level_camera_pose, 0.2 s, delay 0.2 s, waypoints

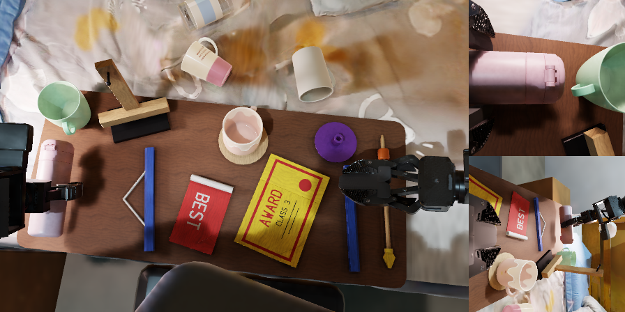R 198 675 131, -91 41 10, 11 0 99, 0. L -378 811 151, -7 95 30, 100 9 -4, 65. Camera 925, 0 97 26, 100 0 0
R550669283409541510511500599000 L406703288493595530600509496065

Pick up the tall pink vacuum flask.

R549669283410542511512500599000 L407691285506591541599499487023
